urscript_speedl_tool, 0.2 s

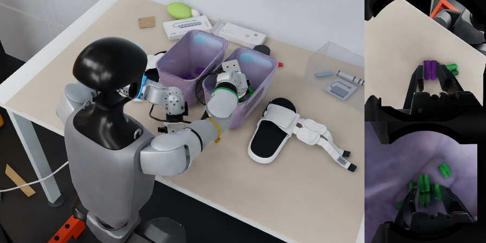R 171 873 922, 10 81 58, 97 -21 12, 43. L -17 913 714, 3 88 -47, -100 -1 -8, 25. Camera 929, 0 74 68, 100 0 0

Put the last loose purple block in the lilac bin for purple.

speedl(in_tool([0.085, 0.000, -0.211, 0.28, 0.16, -0.45]), a=5) # right
rq_move(120) # right
speedl(in_tool([0.023, -0.002, -0.154, 0.21, 0.05, -0.23]), a=5) # left
rq_move(255) # left
